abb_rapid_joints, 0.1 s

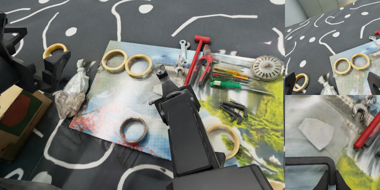R joints -31 -6 30 -27 6 6 23, 516 -12 40, 51 20 -83, 61 -77 20, 10. L joints -4 -12 -5 106 -7 -3 -32, 440 232 304, 93 1 -36, -12 -94 -32, 99. Camera 271 -80 554, 40 29 -87, 34 -93 -15
T_ROB_R: MoveAbsJ [-30.9,-6.4,29.8,-26.7,5.8,6.4,23.2], vmax, fine, tool0;
T_ROB_R: g_MoveTo 9.7;
T_ROB_L: MoveAbsJ [-4.0,-11.7,-5.0,105.6,-6.9,-3.1,-32.1], vmax, fine, tool0;
T_ROB_L: g_MoveTo 99.2;

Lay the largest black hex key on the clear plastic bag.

T_ROB_R: MoveAbsJ [-32.6,-8.0,29.8,-22.1,5.9,5.4,21.4], vmax, fine, tool0;
T_ROB_R: g_MoveTo 0.0;
T_ROB_L: MoveAbsJ [-3.9,-11.5,-5.2,105.9,-7.1,-3.0,-32.5], vmax, fine, tool0;
